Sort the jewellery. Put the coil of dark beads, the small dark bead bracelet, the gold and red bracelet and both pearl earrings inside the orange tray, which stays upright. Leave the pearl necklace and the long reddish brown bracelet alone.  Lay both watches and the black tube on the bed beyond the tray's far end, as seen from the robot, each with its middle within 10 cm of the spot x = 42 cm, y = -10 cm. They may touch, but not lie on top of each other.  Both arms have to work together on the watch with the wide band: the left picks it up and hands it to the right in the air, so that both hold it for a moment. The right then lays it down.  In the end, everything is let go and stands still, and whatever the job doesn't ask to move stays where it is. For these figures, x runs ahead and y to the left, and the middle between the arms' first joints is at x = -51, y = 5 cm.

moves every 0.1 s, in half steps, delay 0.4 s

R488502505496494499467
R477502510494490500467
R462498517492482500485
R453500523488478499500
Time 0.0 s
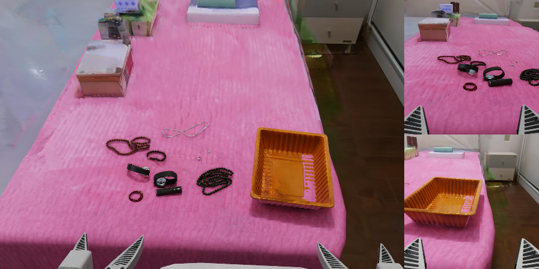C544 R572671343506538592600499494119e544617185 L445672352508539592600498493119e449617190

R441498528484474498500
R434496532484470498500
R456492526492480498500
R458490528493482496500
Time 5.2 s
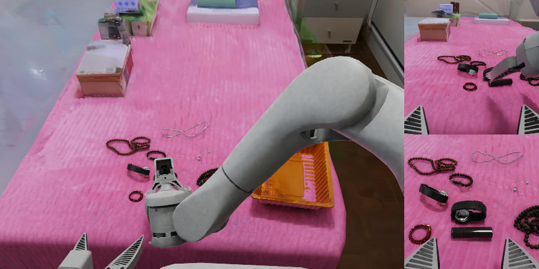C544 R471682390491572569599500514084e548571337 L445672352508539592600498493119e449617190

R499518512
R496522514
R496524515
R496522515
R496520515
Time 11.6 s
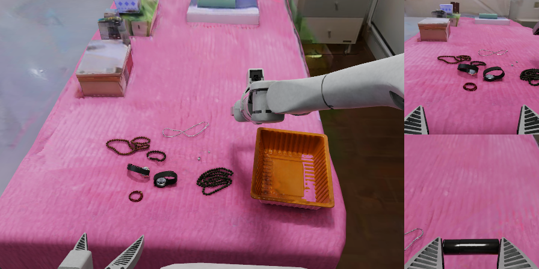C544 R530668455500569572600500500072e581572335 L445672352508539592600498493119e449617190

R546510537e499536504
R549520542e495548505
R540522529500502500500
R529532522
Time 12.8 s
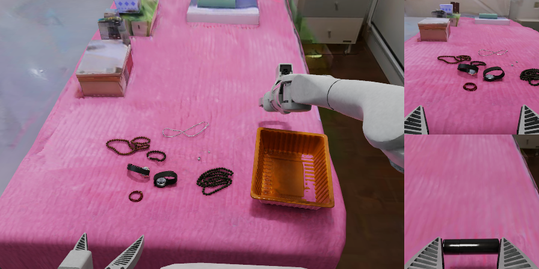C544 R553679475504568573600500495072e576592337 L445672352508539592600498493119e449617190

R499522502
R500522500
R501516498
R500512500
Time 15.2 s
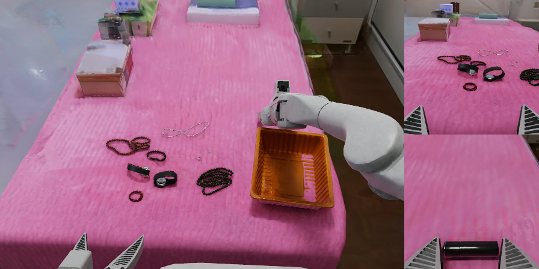C544 R553691475505568573600500494080e572604335 L445672352508539592600498493119e449617190

hold
R498488499
R498476499
R499454502
R499442502502498499500
R482438489503492497500
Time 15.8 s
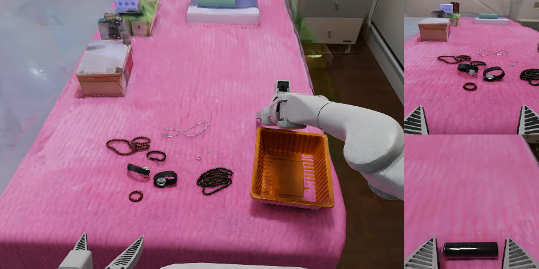C544 R553691475505568573600500494085e572603335 L445672352508539592600498493119e449617190

R467440477503490495500
R457454468504488493500
R449466464504486493500
R455478466502486494500e525478492
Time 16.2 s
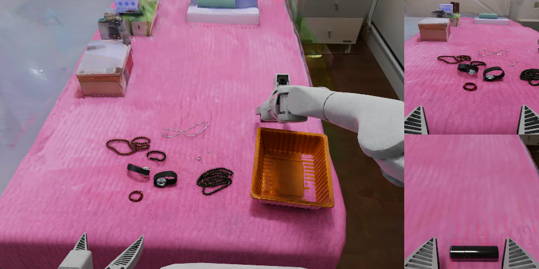C544 R551684473504568573600499496085e576596336 L445672352508539592600498493119e449617190

R455484466502486492500e522488493
R453494459502484492500
R447494459502484494500
R450490462504484493500
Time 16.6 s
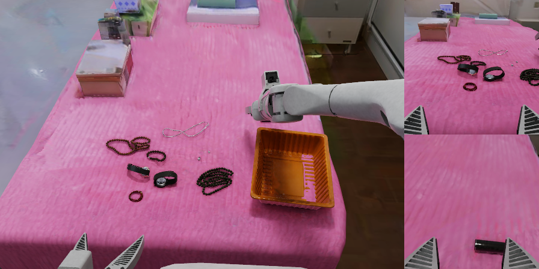C544 R541677466500567574600494506085e582586335 L445672352508539592600498493119e449617190

R448492460504482491500
R448492460503482490500
R448492462503480490500
R445492459505478489500e505492497
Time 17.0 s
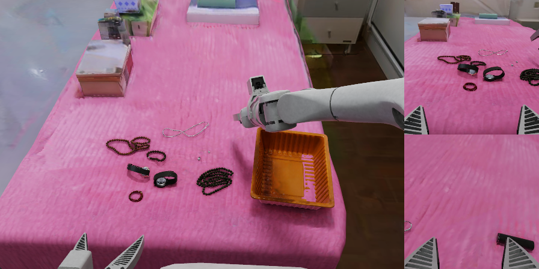C544 R530675458495566575598488517085e585583334 L445672352508539592600498493119e449617190

R447494459504480491500e504496499
R447498457503480490500
R448498455503478488500
R447496457503480488500
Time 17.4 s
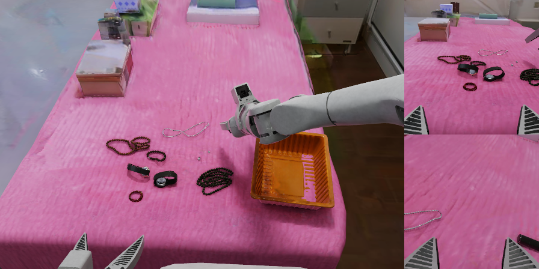C544 R521674451489565575594482529085e585579334 L445672352508539592600498493119e449617190

R447496459503480488500
R445496457503478488500e491494502
R449498458501478488500e493496502
R447498457501480490500
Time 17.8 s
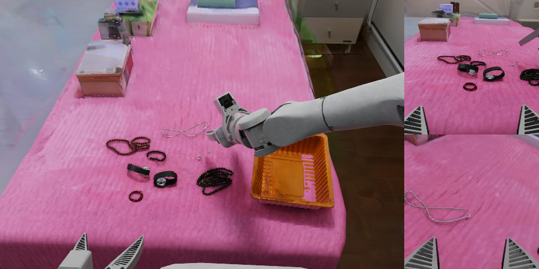C544 R509673443482564575587474542085e585577334 L445672352508539592600498493119e449617190

R444498454503478490500
R441494456504478491500
R443496456503480490500
R443496456503480490500
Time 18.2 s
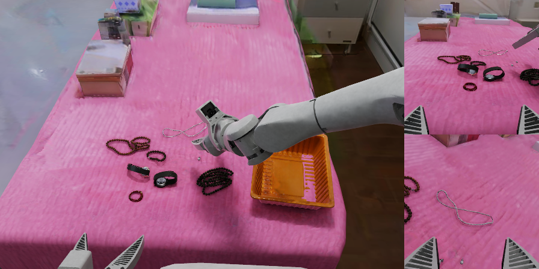C544 R497672433476564573576466555085e583575335 L445672352508539592600498493119e449617190

R443494458503480490500
R441494456503480490500
R439494455503480490500e476500506
R441496456503482490500e476504506
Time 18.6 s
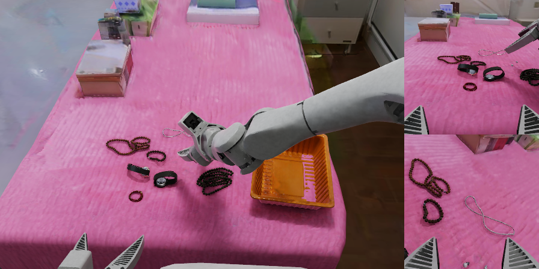C544 R487671426470564571566461564085e579572336 L445672352508539592600498493119e449617190

R448508455500484492500
R442508454502484492500
R448504460502486494500
R455512468502488494500
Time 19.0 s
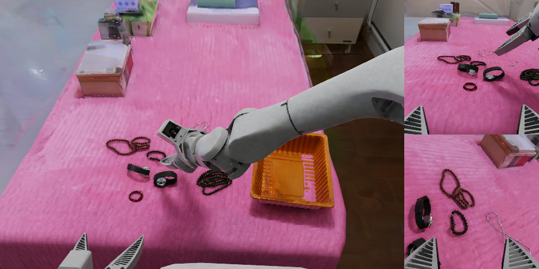C544 R473669416464565567552454572085e573570337 L445672352508539592600498493119e449617190

R459518475502490494500
R462518480501492496500
R478510488e487518503
R488516497e495522503
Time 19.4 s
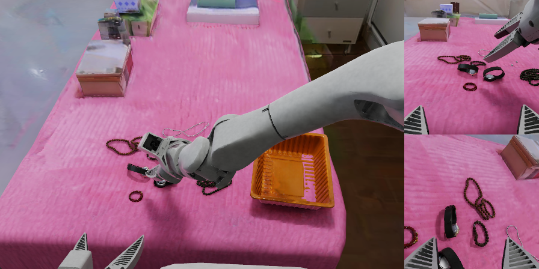C544 R463670408461566564543451576085e567570338 L445672352508539592600498493119e449617190

R497524503499498498500
R497524503
R499522504501498498500
R499518502
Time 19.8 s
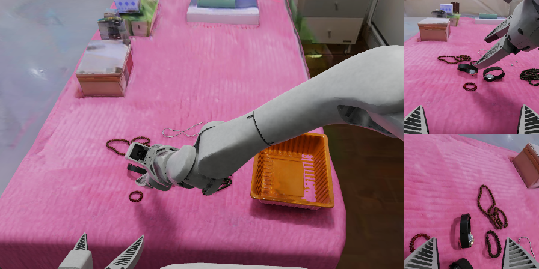C544 R456673405459566563538450578085e563572338 L445672352508539592600498493119e449617190

R500516500
R499514502
R499516502
R499516502
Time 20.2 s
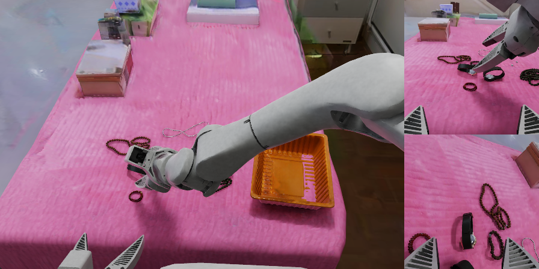C544 R455676406459566563536449578085e561575339 L445672352508539592600498493119e449617190

R500512500
R502508501
R502506501
R502504501
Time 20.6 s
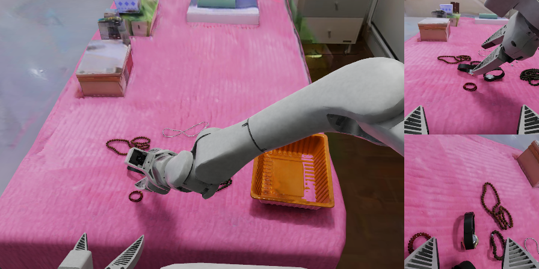C544 R455678406459566563536449578085e561577339 L445672352508539592600498493119e449617190

R502504501
R502504501
R502504501
R502504499
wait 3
R499506504501498498495
R497508505501498498495
R494512509500500500490
R493516511500502500490
R490520514498500499490
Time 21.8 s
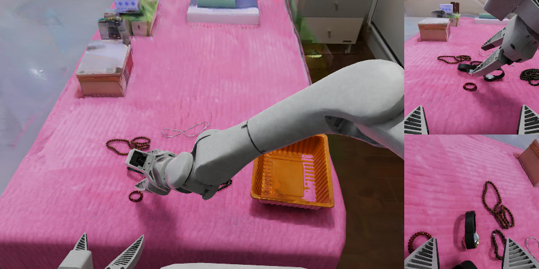C544 R455679407459566562536449578084e560578339 L445672352508539592600498493119e449617190

R490522516498500499490
R492522516501502498490
R490522514501500498490
R491520512500500500490
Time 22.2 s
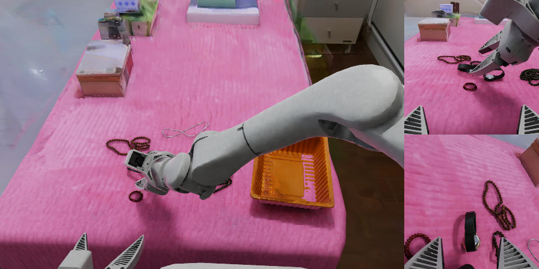C544 R453682409459566562536449578070e558580339 L445672352508539592600498493119e449617190

R493518513500500500490
R492516508500500500490
R494512509500500500490
R497508505500500500495
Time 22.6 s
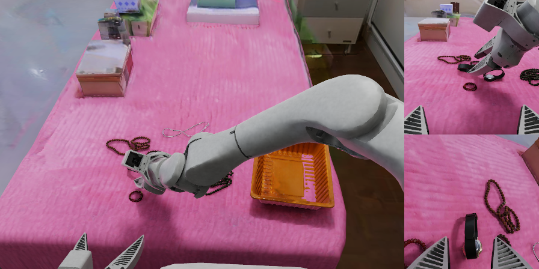C544 R451686412459567562536449578054e555583339 L445672352508539592600498493119e449617190

R497508505e500518500
R495508505e500520500
R499508504
R498506506
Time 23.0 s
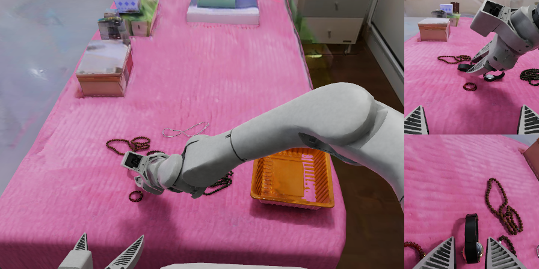C544 R450688414459567562536449578039e553586339 L445672352508539592600498493119e449617190

R497504505
R495502503
R497502503
hold
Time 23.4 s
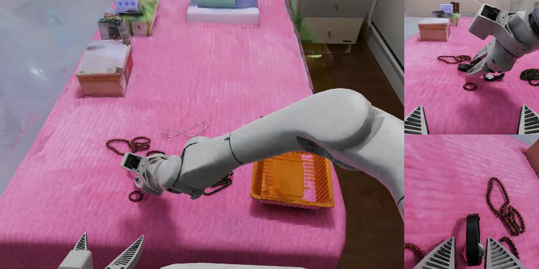C544 R449690415459567563536449578038e553589339 L445672352508539592600498493119e449617190

hold
hold
hold
R498500499500500500495
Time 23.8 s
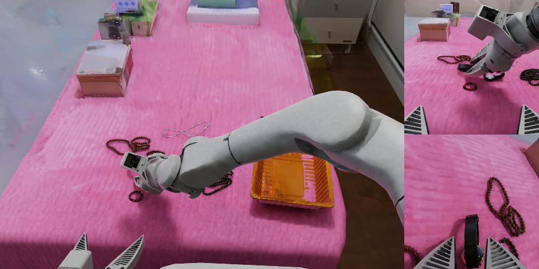C544 R449690416459567563536449578038e552590338 L445672352508539592600498493119e449617190

R498502499500500500495
R500500500500500500490
R500500500500500500490
R500500500500500500490
R500500500500500500490
R500500500500500500490
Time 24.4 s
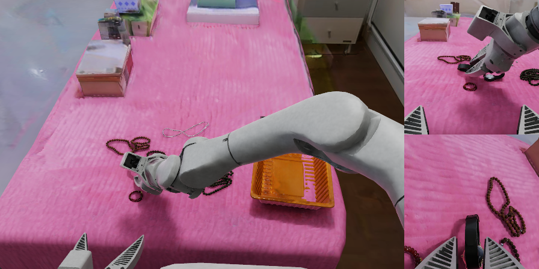C544 R449691416459567562536449578031e552590338 L445672352508539592600498493119e449617190

R500498500500500500492
R500498500500500500495
R500500500500500500495
R500488500500500500505
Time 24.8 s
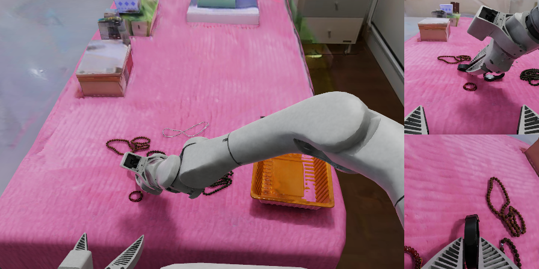C544 R449691416459567562536449578016e552590338 L445672352508539592600498493119e449617190

R500476500
R503458503
R509450506499504502500
R528450518498508506500
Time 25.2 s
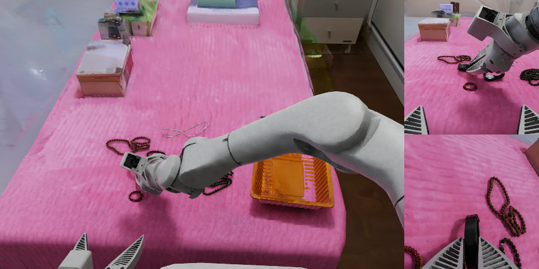C544 R449691416459567562536449578015e552590338 L445672352508539592600498493119e449617190

R548456529498510508500e551486503
R562466539500512508500e560498501
R570480539500514508500
R558490530498512508500
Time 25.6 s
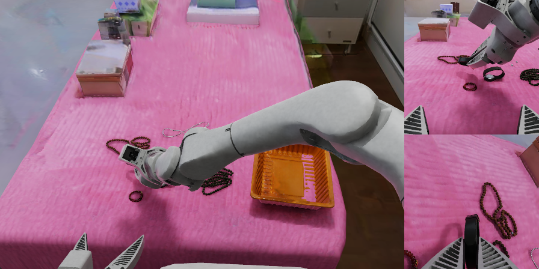C544 R450684416459567562537450578015e555586339 L445672352508539592600498493119e449617190

R554492531497512510500
R561494535497514510500
R562498531497514510500
R562498531497514512500e550520490
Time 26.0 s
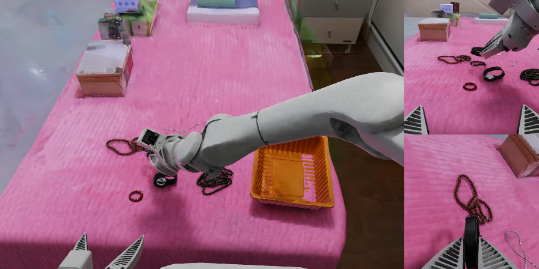C544 R461678423461565565546452575015e565584339 L445672352508539592600498493119e449617190

R566498534497516512500e551524488
R562500531497516512500
R562500531497516512500
R563494535496518514500
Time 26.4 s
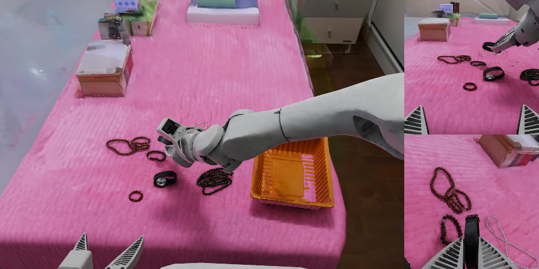C544 R472677429462563568555457571015e573585338 L445672352508539592600498493119e449617190

R558494532496516514500
R560494532496518514500
R565494536496520514500
R561492535499518512500e531526483
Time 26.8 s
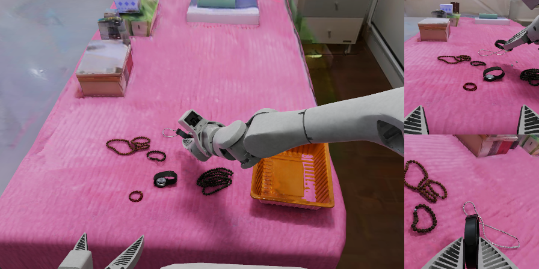C544 R485677436465562570566463566015e582589336 L445672352508539592600498493119e449617190

R561492535498518514500e531530483
R572504533496520514500
R566502532496520514500
R560496532496518514500
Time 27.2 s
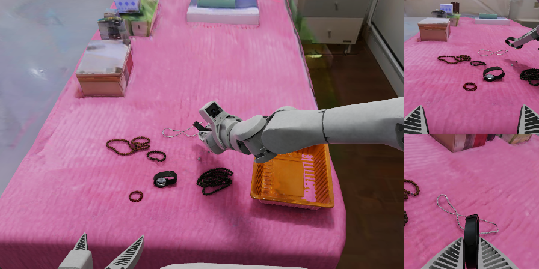C544 R497675442468560573576470558015e588591333 L445672352508539592600498493119e449617190

R563494535496520514500
R561494535498518514500
R561494535498518514500e516524486
R568496534496520514500
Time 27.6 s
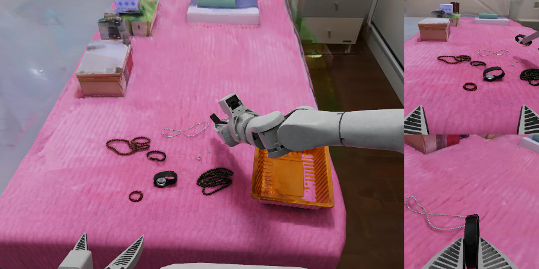C544 R509675448472559576585479548015e593596330 L445672352508539592600498493119e449617190

R567506528495518511500
R563502529496518514500
R563496535496518514500
R562496533497518512500
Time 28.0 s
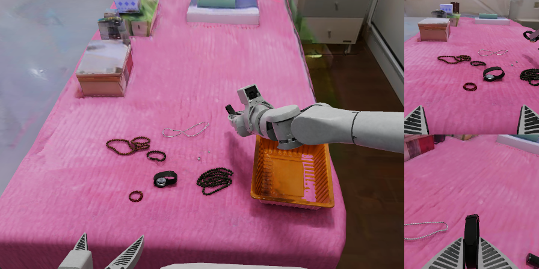C544 R521673456476558578592488537015e596598328 L445672352508539592600498493119e449617190

R562494533499518512500e502520494
R566496534498516514500e502522494
R564508525496514509500
R561504526496516509500
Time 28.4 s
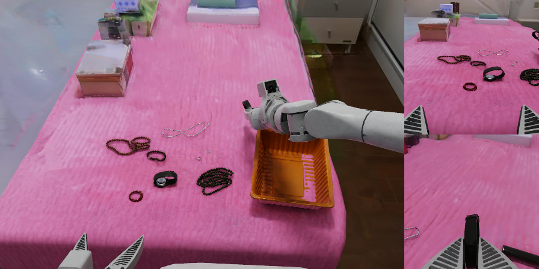C544 R533674462481558579597497526015e597601327 L445672352508539592600498493119e449617190

R560496532497516512500
R547498525497512510500
R547502525498510508500
R554502531497512510500
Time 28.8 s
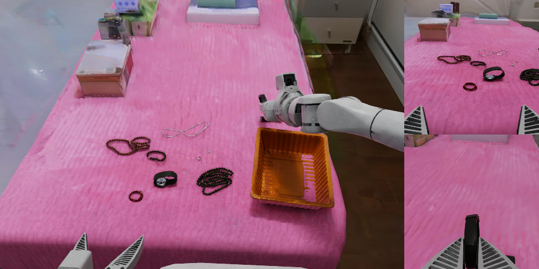C544 R546673468485558580599505515015e597604326 L445672352508539592600498493119e449617190

R538502522498508506500
R532508519500508506500e483520504
R540516523500510508500e471524507
R545538518497510505500
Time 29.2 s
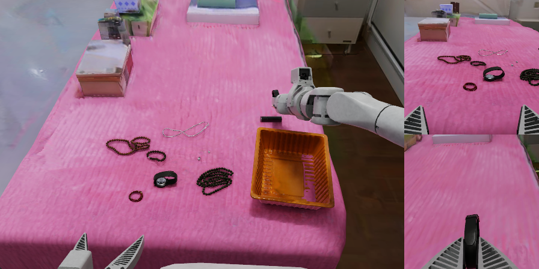C544 R557673474488558580599511506015e595605327 L445672352508539592600498493119e449617190

R531540514497508505500
R512524509499504504500
R501526502499504504500
R499528502
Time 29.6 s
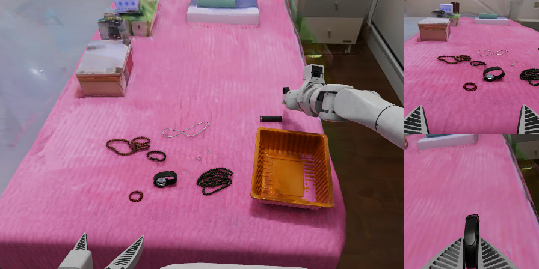C544 R566675479491558581599516499015e591608328 L445672352508539592600498493119e449617190

R499522504499502504500
R499518502
R498518499501502502500
R496518499
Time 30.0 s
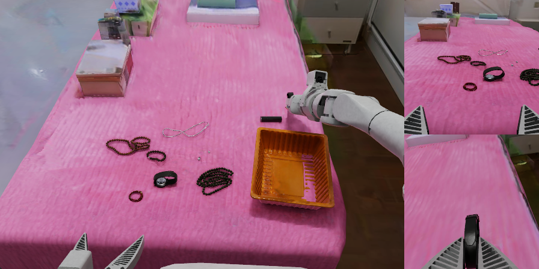C544 R569681480493559580598518496015e585612329 L445672352508539592600498493119e449617190

R498510501
R498508501
R499508502
R499508502
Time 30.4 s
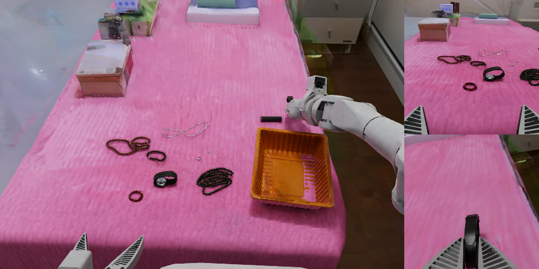C544 R570686480493559580598519495015e582614329 L445672352508539592600498493119e449617190

R499506502
R499508502
R500508500
R500504500
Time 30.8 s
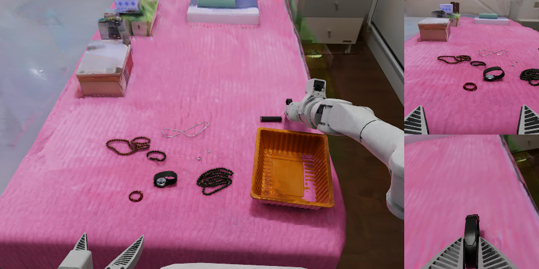C544 R569688481492559581598520495015e580616329 L445672352508539592600498493119e449617190

Re491504502
hold
R501506496
R502504499
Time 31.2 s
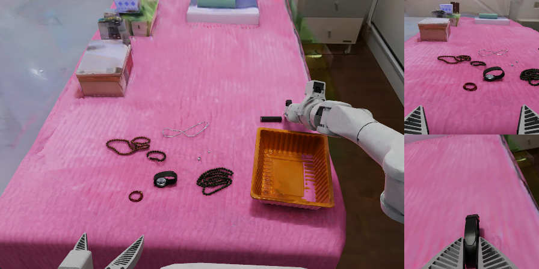C544 R569689481492559581598520495015e579617329 L445672352508539592600498493119e449617190

hold
hold
hold
hold
